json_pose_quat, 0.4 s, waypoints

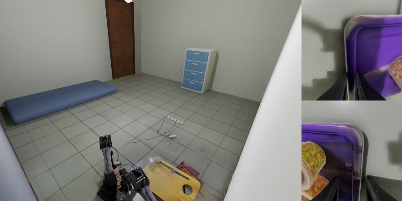R 160 292 -193, 5 32 -95, -21 -92 -33, 34. L 199 493 -193, -10 -27 -96, -19 -94 28, 12. Camera -334 -338 1061, 73 52 -44, 58 -82 0
{"right": {"position": [0.160, 0.292, -0.193], "rotation": [0.165, -0.980, 0.107, -0.005], "gripper": 0.034}, "left": {"position": [0.199, 0.493, -0.193], "rotation": [0.139, 0.984, -0.103, -0.036], "gripper": 0.012}}

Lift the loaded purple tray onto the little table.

{"right": {"position": [0.159, 0.289, -0.196], "rotation": [0.163, -0.981, 0.108, -0.001], "gripper": 0.012}, "left": {"position": [0.201, 0.494, -0.196], "rotation": [0.135, 0.985, -0.103, -0.031], "gripper": 0.002}}
